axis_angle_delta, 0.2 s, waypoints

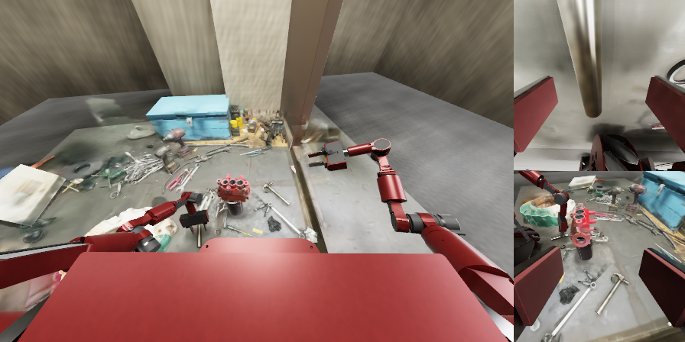R 631 -273 517, 17 87 -47, 98 -19 0, 63. L 428 400 60, -35 -7 -94, 24 -97 -1, 74. Base. Camera 94 0 1046, 66 1 -75, 1 -100 -1

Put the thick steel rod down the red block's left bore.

right position: 0.0 0.0 0.0; rotation: 0.21 -0.46 -0.87 0.1; gripper: 6.1
left position: -0.9 0.2 -0.5; rotation: 0.13 -0.98 0.17 2.9; gripper: 7.2
